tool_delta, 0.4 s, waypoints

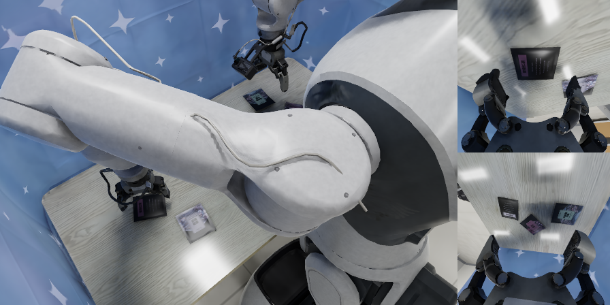R 123 667 734, 6 98 -18, -56 18 81, 121. L -217 790 416, 0 100 0, 98 0 21, 106. Camera 833, 0 81 59, 100 0 0

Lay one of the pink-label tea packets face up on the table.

R500500500 L499500532500499500498
